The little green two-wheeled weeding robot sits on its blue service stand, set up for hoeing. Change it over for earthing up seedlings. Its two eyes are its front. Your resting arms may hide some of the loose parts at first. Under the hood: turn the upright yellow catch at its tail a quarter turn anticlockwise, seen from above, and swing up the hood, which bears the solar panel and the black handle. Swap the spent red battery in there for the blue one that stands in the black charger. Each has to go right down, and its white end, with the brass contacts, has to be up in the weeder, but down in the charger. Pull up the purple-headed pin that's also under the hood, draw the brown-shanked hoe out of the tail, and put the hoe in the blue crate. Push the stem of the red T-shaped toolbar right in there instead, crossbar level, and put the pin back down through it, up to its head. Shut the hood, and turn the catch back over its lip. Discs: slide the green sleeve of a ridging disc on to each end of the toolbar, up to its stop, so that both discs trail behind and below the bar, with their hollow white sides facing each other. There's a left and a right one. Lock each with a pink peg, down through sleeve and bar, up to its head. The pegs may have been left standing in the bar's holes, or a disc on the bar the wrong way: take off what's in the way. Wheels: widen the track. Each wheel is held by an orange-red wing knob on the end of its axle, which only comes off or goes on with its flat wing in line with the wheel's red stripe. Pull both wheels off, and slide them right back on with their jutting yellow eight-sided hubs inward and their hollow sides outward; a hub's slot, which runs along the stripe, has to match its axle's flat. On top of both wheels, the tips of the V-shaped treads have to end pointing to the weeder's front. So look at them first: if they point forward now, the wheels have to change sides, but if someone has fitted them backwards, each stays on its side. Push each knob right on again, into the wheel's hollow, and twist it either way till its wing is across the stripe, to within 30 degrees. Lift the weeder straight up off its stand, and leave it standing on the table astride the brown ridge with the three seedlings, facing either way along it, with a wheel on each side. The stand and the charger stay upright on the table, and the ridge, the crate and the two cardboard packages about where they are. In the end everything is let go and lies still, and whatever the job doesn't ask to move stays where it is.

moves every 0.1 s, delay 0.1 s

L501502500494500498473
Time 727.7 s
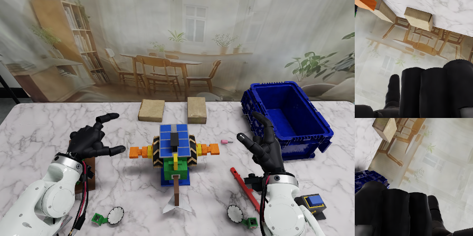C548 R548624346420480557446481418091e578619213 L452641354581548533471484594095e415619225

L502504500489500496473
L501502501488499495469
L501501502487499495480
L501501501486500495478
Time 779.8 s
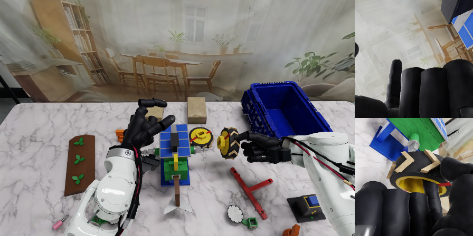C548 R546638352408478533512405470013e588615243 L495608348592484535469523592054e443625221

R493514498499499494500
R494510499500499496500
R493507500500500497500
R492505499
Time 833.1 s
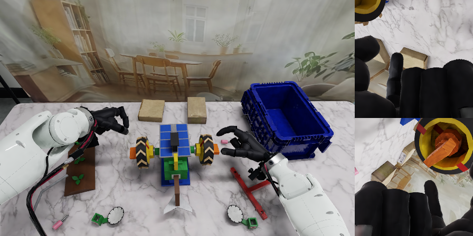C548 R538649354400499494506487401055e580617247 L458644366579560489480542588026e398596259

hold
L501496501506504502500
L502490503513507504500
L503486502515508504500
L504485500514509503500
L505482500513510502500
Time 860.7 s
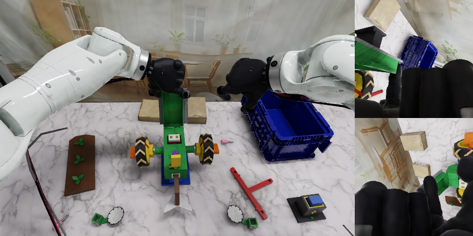C548 R541602360501600505559504419041e615555267 L496615384496587549600500508080e427567294

R500508533508511499508 L502497500
R502509534508512499508 L502497500
R500509523505508499500 L501498501
R505512512506510500506 L501498501
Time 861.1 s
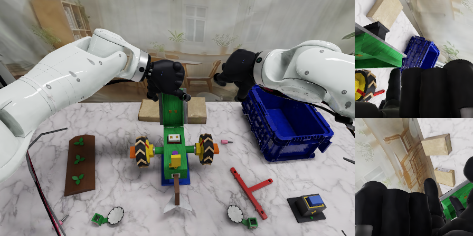C548 R541604373504599516547512412048e611557272 L496614384497587549600499508081e426568294

R511516507508514501506
R514524496507515502500 L502490491
R516525488506515502500 L502481482
R518526481506515503500 L502484481500496500494
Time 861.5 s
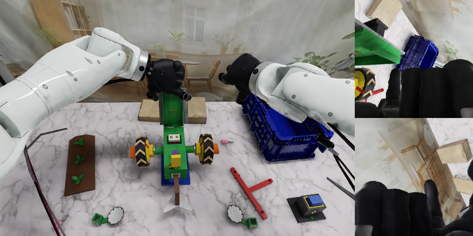C548 R548609374507596527525525407052e612561270 L496611381497587549600499508081e423568293

R517526477506515504500e508517483 L502493483498492499494
R510520482503509502500e505513488 L502499488498495499500
R509519480502507503500 L502501490498494499490
R515516479505511504500 L502503491496491499490
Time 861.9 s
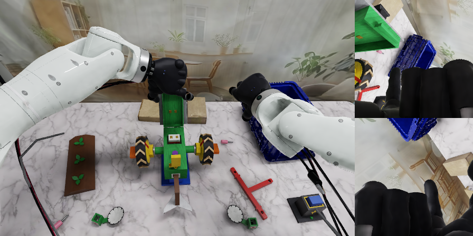C548 R554616368507594534508534406053e615566265 L497608376492588547598498519072e417571290

R515521478503510503500 L503504490496492499500
R512522476502509503500 L503504491497491499491
R516521475504511503500 L503505490497490498491e493507494
R514521476503510503500 L503505490496491498500e494504496
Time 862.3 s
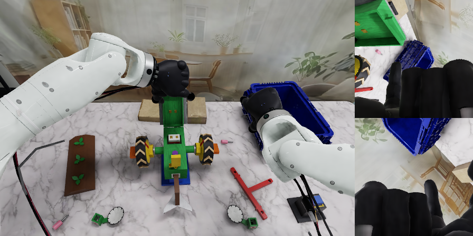C548 R562622359509591540491541409053e617569261 L499610373489591540594497533058e415576287

R514521476503510503500 L500506492497491500491
R517521475504512503500e501518486 L502506491497490499490
R515522476502510503500e501526480 L503505491497491498500
R515522475503511504500 L503506491497490498496
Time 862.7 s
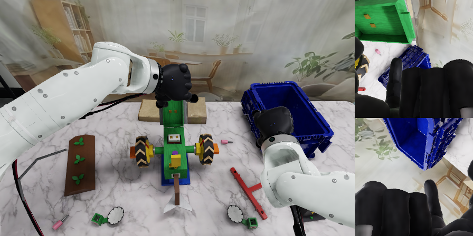C548 R569630351512589543476545414053e617576254 L499612369485593534589498546048e414579285

R518520475505513505500 L502506492497489498495
R516522475502511505500 L503506492497491498500
R519522475502512505500 L504506492497491498500
R520520475505513505500e479543451 L504507492497489497500
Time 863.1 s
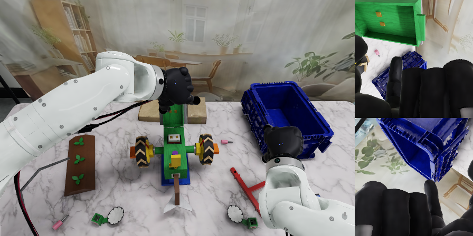C548 R575635343515586548461550423053e614591240 L499614367483595528581497559043e414584283

R519522476503512504500 L504507492498491498500
R521522476502513504500 L503508492498490498500
R521519476504514505500e466532455 L503508492498488497500
R517518478502511504500e470525462 L503508493498491497500
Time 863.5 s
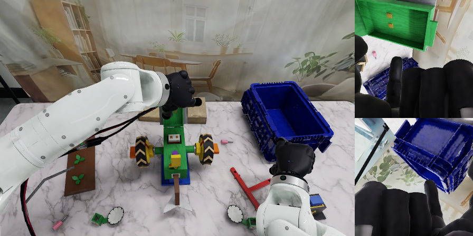C548 R582642334518584551445552434053e605604224 L500617365482596522569496572043e416588282

R520519478501512505500 L503509493498491497500
R521517478502515506500 L502511493498487496500
R514513483501510504500e468516475 L503509493498492497500
R513511485500510504500e471512480 L503509493498492497500
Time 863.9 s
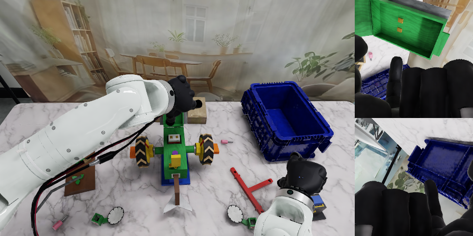C548 R589648327521584549433549445053e593612213 L501621362484597517559496581043e417592279

R518513482500513506500 L501509495498486496500
R518515481498515509500 L503513492498485495500
R517513483497514509500e468511489 L503513491498486495500
R515508487497513510500e463513491 L502512492497486495500
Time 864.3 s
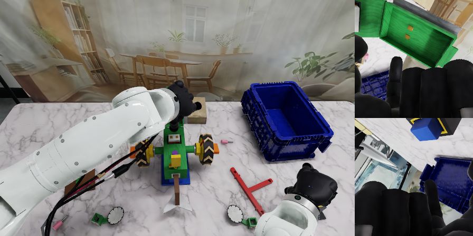C548 R596653320521588543419540457053e584616208 L500624360487598512540494591043e420597277

R515507488495514511500 L502511493497485495500
R509501494497508506500 L502506495498491497500
R506499499497507507500e473509505 L502507494498492497500
R507501497494510511500e465511510 L500508495498488496500
